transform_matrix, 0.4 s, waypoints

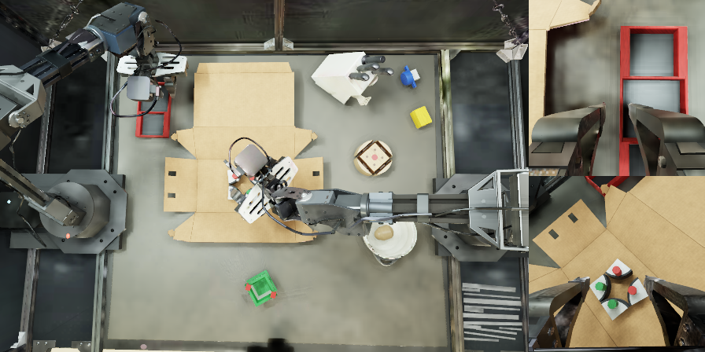R 75 73 101, 32 58 -75, 75 -64 -17, 64. L 289 275 47, -38 0 -93, 1 100 -1, 21. Camera 4 4 860, 10 3 -99, 2 -100 -3
right matrix: 0.580 0.748 0.322 0.075 0.507 -0.641 0.577 0.073 0.638 -0.172 -0.751 0.101; gripper: 0.064
left matrix: -0.926 0.005 -0.378 0.289 0.007 1.000 -0.003 0.275 0.378 -0.006 -0.926 0.047; gripper: 0.021

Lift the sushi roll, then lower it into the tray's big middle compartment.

right matrix: 0.781 0.508 0.364 0.084 0.375 -0.847 0.377 0.074 0.499 -0.158 -0.852 0.094; gripper: 0.065
left matrix: -0.926 0.004 -0.378 0.289 0.007 1.000 -0.005 0.277 0.378 -0.008 -0.926 0.046; gripper: 0.022
